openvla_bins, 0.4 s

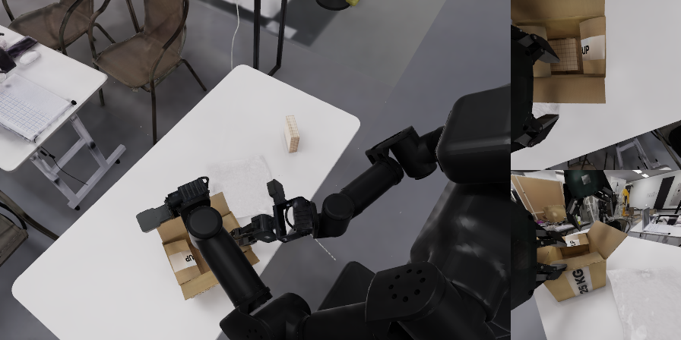R -52 197 1014, -81 38 44, 58 39 72, 38. L -183 131 1023, -12 33 94, -45 -86 25, 99. Camera 1088, 0 -53 -85

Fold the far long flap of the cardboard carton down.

128 128 128 128 128 128 95 129 128 129 129 129 129 239
